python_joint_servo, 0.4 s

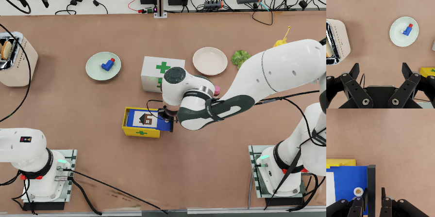R joints 71 7 -1 -134 -1 139 76, 172 -48 124, -1 -3 -100, -10 -99 3, 27. L joints 1 -1 -3 -97 -1 95 3, 549 498 439, -1 -1 -100, -10 -99 1, 88. Camera -231 7 1070, 44 -1 -90, -3 -100 0
right.servo_j([1.231, 0.131, -0.011, -2.331, -0.015, 2.431, 1.330])
right.gripper.move(0.027)
left.servo_j([0.025, -0.025, -0.059, -1.688, -0.016, 1.661, 0.060])
left.gripper.move(0.088)

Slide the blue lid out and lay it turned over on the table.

right.servo_j([1.206, -0.042, -0.023, -2.562, -0.017, 2.516, 1.294])
